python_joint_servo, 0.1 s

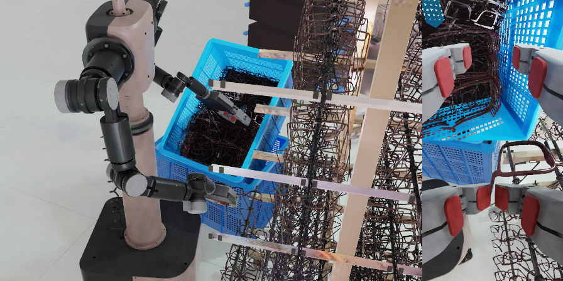R joints -83 82 -132 59 -125 32 -71, 380 -75 540, 23 60 -77, 95 -31 4, 10. L joints -64 -101 140 -99 71 82 -105, 409 397 639, 58 38 -72, 72 -64 25, 74. Camera 448 -1503 1821, -8 82 -56, 100 10 0
right.servo_j([-1.447, 1.428, -2.303, 1.028, -2.181, 0.564, -1.242])
right.gripper.move(0.010)
left.servo_j([-1.109, -1.769, 2.444, -1.727, 1.236, 1.429, -1.840])
left.gripper.move(0.074)

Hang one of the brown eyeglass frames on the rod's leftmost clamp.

right.servo_j([-1.451, 1.433, -2.307, 1.028, -2.191, 0.553, -1.237])
right.gripper.move(0.009)
left.servo_j([-1.118, -1.765, 2.433, -1.714, 1.227, 1.417, -1.847])
